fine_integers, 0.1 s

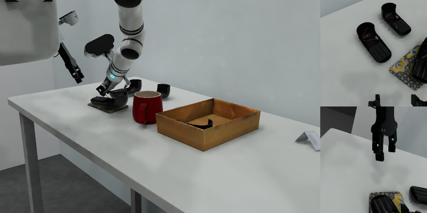R 365 192 53, 23 77 -59, 94 -1 35, 12. L 347 328 85, 37 -28 -89, -60 -80 0, 62. Camera -302 -812 362, 65 71 -29, 74 -68 0
36526,19228,5307,-16381,-19138,-11649,1156,34692,32820,8491,27593,-9278,6822,6167

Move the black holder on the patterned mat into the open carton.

36515,19391,6652,-17121,-18800,-11516,1206,34679,32796,8470,27601,-9284,6829,6198
